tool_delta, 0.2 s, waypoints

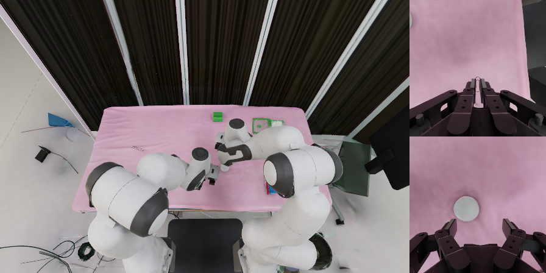R 157 1124 576, 0 100 -2, 34 1 94, 72. L -4 1120 425, 0 100 0, -22 0 -97, 7. Camera 1199, 1 84 54, 100 -2 0

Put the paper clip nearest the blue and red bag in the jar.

R502493506499500503499 L473496485500500500493
